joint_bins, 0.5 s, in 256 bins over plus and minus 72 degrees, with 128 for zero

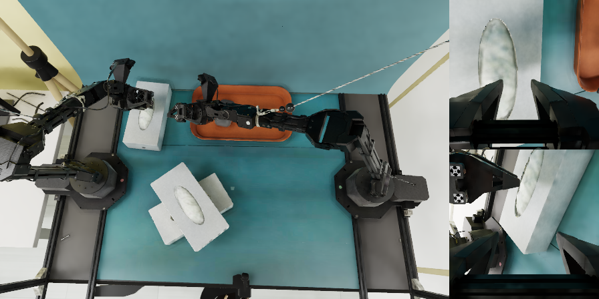R joints -19 37 -17 35 14 28, 208 189 135, 17 83 -53, 30 -55 -78, 65. L joints 71 -16 48 -27 40 1, 257 307 103, 21 -38 -90, -8 -92 38, 31. Camera -214 18 1021, 33 1 -95, 3 -100 0

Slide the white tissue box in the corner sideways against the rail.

133 109 153 101 127 156 255 95 144 111 169 131 66 47
